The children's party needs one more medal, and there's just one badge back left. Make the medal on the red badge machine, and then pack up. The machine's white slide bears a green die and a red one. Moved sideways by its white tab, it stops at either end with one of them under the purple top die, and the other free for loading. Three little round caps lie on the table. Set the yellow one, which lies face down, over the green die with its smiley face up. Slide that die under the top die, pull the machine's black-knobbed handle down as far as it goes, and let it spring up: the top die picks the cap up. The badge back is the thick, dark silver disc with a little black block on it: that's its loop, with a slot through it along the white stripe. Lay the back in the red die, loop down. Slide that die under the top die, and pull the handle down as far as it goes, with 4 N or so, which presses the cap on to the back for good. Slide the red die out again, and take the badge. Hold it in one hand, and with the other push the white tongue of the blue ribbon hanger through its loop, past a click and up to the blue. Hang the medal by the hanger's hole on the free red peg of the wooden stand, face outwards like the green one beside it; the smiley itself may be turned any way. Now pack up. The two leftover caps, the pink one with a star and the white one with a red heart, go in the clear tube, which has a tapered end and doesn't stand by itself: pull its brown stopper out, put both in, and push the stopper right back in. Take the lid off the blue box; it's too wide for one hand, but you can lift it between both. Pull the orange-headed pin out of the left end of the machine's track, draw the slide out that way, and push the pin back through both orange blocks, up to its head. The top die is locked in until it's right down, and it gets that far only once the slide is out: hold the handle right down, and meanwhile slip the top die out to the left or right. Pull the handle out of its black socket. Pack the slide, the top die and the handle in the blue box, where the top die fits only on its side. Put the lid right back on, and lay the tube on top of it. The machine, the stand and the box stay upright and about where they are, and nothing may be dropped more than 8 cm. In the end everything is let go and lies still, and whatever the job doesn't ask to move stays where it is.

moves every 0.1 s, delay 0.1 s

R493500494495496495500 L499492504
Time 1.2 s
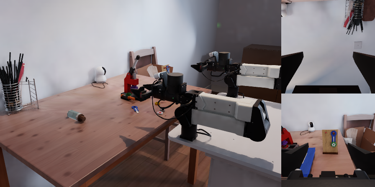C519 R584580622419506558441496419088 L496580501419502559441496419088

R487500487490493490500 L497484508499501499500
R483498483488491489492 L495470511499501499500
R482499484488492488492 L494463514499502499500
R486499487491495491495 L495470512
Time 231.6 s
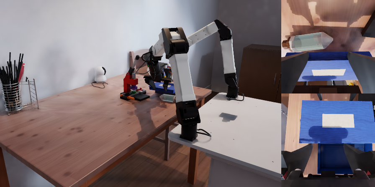C519 R548606596473587460582499443070 L529608576526588539416501555069

R482496463498500503500 L491491473505503497500
R482497463498500503500 L492491472505503498500
R482497462498500502500 L491491471505502498500
R481497462 L491491471505502497500
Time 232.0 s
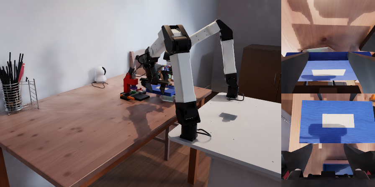C519 R543606583473587460582499443070 L524607563527588539417501555069

R481497462 L491492471505502497500
R481496461498500503500 L491493470505502497500
R481496461498500503500 L491493470504502498500
R480497461498500503500 L491493470504502498500
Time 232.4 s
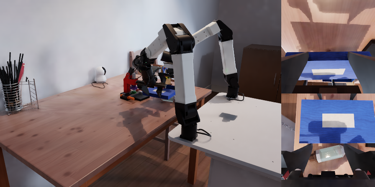C519 R538606569473588460582499442070 L518607550527588540416501555069

R480497461498499503500 L491493469504502497500
R480496460498499503500 L492493469505502497500
R480496461499499504500 L493493469504503497500
R480496461499499504500 L493493469504503497500
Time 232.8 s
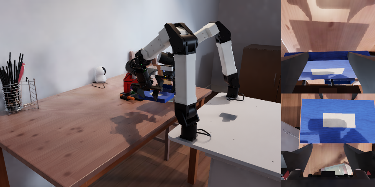C519 R533606555474588460582498442070 L512607537526588540416500555069

R479496461499499504500 L494494468504502497500
R478496462499500504500 L494494467504502497500
R479496462499500504500 L495494468504502496500
R480497464499500504500 L496495469504502496500
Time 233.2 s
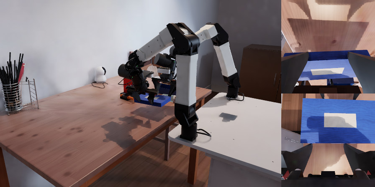C519 R527606540473588460582498442070 L506607522526588540417500555069

R480498465499500504500 L497496470504502496500
R484505475499500503500 L501502481505502496500
R488511485499500503500 L505508491505502496500
R490517494500500504500 L507514499504501496500
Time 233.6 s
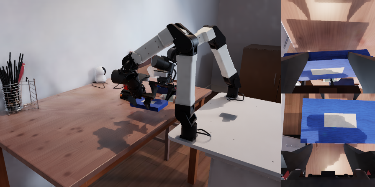C519 R524608531474587459582497442070 L503608513526588540417500556069

R490517497500500505500 L507515502504501496500
R490511498500499505500 L507509503504500496500
R490509498500499505500 L507506503504500497500
R490509498500499505500 L507506503504500497500
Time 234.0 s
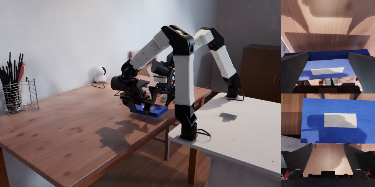C519 R524614530474588459581497442070 L502615512527588540417499556069

R490510498500499505500 L508507503504500496500
R490507498500499505500 L507505503504500496500
R490505498500499505500 L507503503504500496500
R490505498499499505500 L508502503504500496500
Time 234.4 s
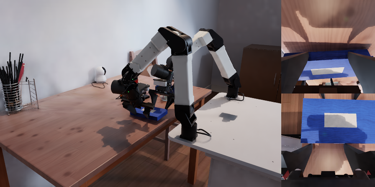C519 R524618530474588459581497442070 L502619512527588540418499557069

R491504498499499505500 L508500503504500496500
R491503498500499505500 L508500503504500496500
R491504498500499504500 L508502503503500496500
R491503499500500504500 L509500502503500496500
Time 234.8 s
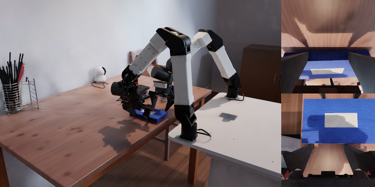C519 R524621530474588459582497442070 L502621512526588541418498557069

R491500498499500505500 L509498502503499496500
R490498498499500505500 L509497502503500495500
R490497499500499505500 L509496501502500495500
R490496499500499505500 L510496501502500495500
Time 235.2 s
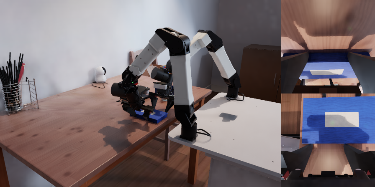C519 R524622530474588459581497442070 L502622513526587541418498557069

R490497499500499505500 L510496501502500495500
R491497499500500504500 L509496501502500495500
R491497499499500504500 L508496502503500496500
R492497499499501504500 L508496502503500496500
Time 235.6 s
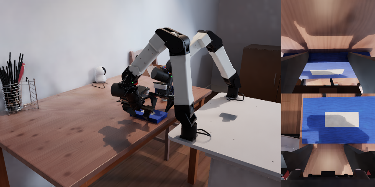C519 R524622530474587459582498443070 L502622512526587541418498557069

R492497499500501504500 L508496503502500496500
R494497503500501503500 L507497500502500496500
R496497505500501503500 L505497498502500496500
R497498506500501503500 L504498496502500496500
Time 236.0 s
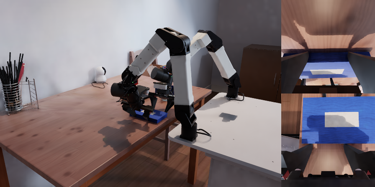C519 R524622530474587459582498443070 L502621512526587542418498557069

R499498509 L502499494501500497500
R500498512 L500500492
R501499513 L498501491
R502501512 L497502491
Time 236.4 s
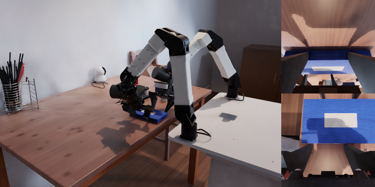C519 R524621530471585457583499444070 L503620511530584546417499556069

R502503511503502499500 L497503492497501501500
R502503510503502498500 L497504493496501501500
R502503510503502498500 L497503494496501502500
R502503510503502498500 L497503493496500502500
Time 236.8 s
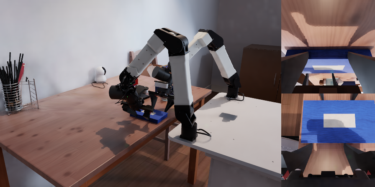C519 R523621530470585456583500444070 L503620511531583546417500556069

R502503510503502498500 L496503493496500502500
R502503509503501499500 L497503493496500502500
R502502506 L498503495497501502500
R502502504 L499502497
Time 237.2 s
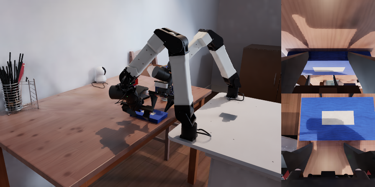C519 R524621532471586458582500443070 L502621510530585544418500557069

R501501502
hold
hold
hold
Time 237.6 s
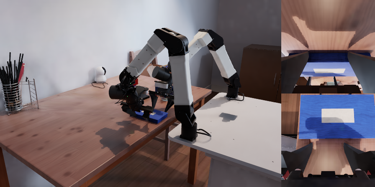C519 R524621533471586459582501443070 L502621510530585543418500557069

hold
R501491501 L499492500
R501482502 L498484499
R501470505500502500500 L498470498
R502464508500504500500 L499461498500499500500
R501471513502509499460 L500459502501498502500
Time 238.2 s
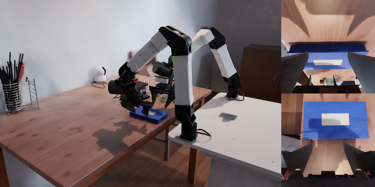C519 R524611535469586459581502442070 L501611510528586544418498557069

R499480516503513499460 L501461506501497505500
R499488516503514499470 L500467507501496505500
R498488516502516500489 L499468512503495507500
R498488517502517501500 L498468515504494509500
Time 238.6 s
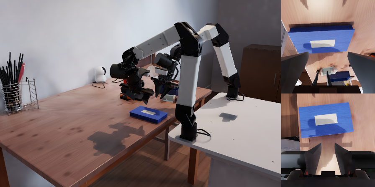C519 R524604540463587468571505430026 L500598512518586547416489554069

R498491516502515501500 L497471516504494509500
R497491517502517501500 L497484509502495505500
R497490519502520502500 L497495504501497501500
R497490521501522503500 L498499502
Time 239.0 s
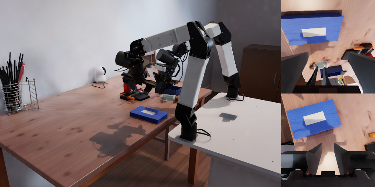C519 R523600547455587480555509417026 L500590515510586550415481549069

R497492521501523504500 L498499502
R495494520501523505500 L498498502
R495494520501523506500 L498498502
R495496519500523507500 L498499501
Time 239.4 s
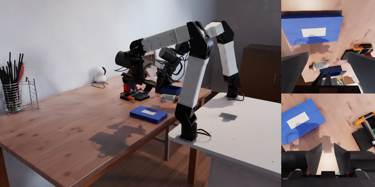C519 R522598554449586494533513407026 L500590516510586550415481549069

R494497518499522507500
R493499519499522508500
R493500520499522509500
R492501521499522510500
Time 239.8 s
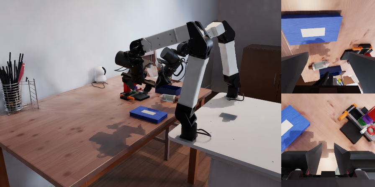C519 R521598561443582509507516401026 L500590516509586550415481549069

R490502522499522510500
R489503524499522511500
R489507525499522511500
R488509526499522511500
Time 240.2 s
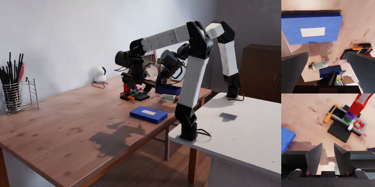C519 R518600569438575524480515403026 L500590516510586551415481549069

R487509527499522511500
R486509528499521512500
R485510529499521513500
R483511531499521513500
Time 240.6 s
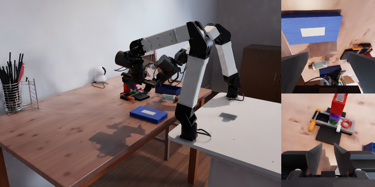C519 R514604578437567540455510411026 L500590516510586551415481549069

R483512532499520514500
R482513528499515511500
R482513521499509507500
R488508512500504504500
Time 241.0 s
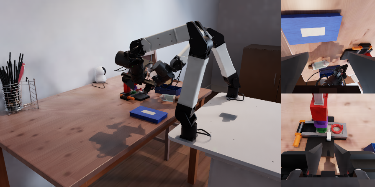C519 R507610590439559552436502423026 L500590516510586551415481549069

R491508508500502503500
R490509507
R490511508
R493508505
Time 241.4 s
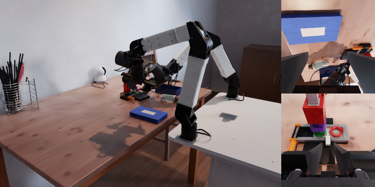C519 R505613593438558553435500424026 L500590516510586551415481549069

R494506503
R494506503
R494507504
R494507504
